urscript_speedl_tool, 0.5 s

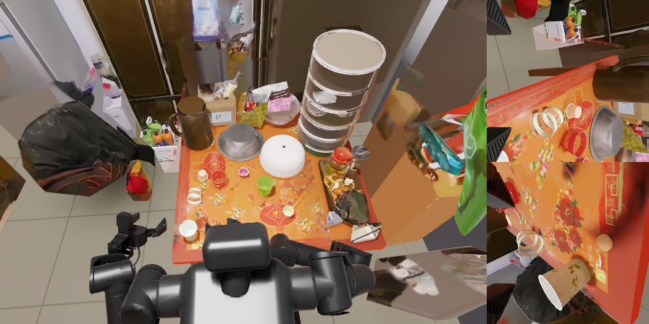R -133 1107 467, -59 51 63, -81 -43 -40, 94. L -392 1089 491, 17 58 79, 98 -1 -21, 108. Camera 1224, -2 82 57, 100 2 0

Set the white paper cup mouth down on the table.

speedl(in_tool([0.065, 0.131, 0.061, -0.14, 0.04, -0.96]), a=5) # right
rq_move(34) # right
speedl(in_tool([0.000, 0.000, 0.000, 0.00, 0.00, 0.00]), a=5) # left
rq_move(0) # left
